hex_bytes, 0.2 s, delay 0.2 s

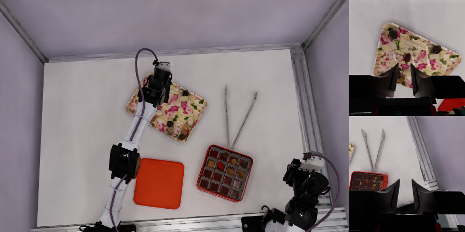R 434 1263 188, 18 58 79, 97 0 -23, 37. L -61 1387 509, 4 86 51, 99 3 -14, 37. Camera 1455, 0 96 29, 100 0 0

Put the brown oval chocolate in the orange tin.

8008008008008008009A88008008007FC7F57F89A0
